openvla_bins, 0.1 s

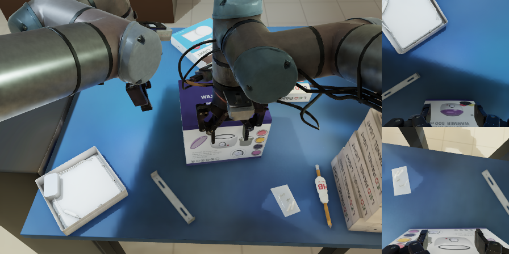R 85 22 706, 4 69 72, -100 9 -3, 68. L -101 -70 716, 19 61 77, -10 -77 63, 65. Camera 700, -4 -63 -78

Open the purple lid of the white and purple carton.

128 126 128 128 128 128 196 128 128 128 128 128 128 190
